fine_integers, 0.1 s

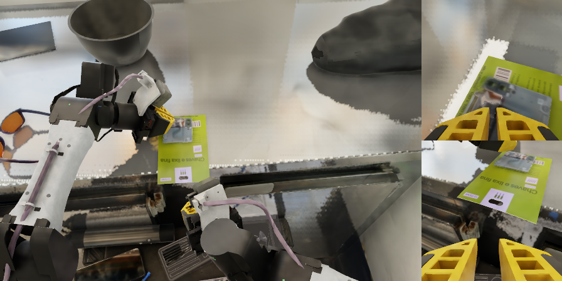R 291 38 268, 84 41 -36, 43 -90 -3, 17. L 507 94 272, 29 -81 -51, -93 -36 3, 5. Camera 9 26 865, 59 -3 -81, -6 -100 0
29094,3797,26820,-23310,-5062,-15855,1675,50688,9405,27184,19227,-12922,10663,455

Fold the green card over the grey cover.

29007,4611,26641,-23172,-5426,-16264,992,50696,9568,29266,18294,-13406,11488,0
